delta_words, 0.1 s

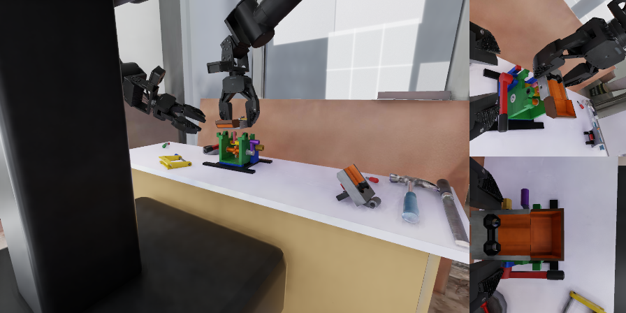R 17 104 812, 7 100 -4, -85 8 52, 65. L -119 100 850, 89 45 2, -21 46 -86, 40. Camera 231, 0 25 97, 100 0 0

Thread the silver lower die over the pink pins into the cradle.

R left 2 down 6 tipaway 0 close 41 L right 0 tipaway 0 open 1
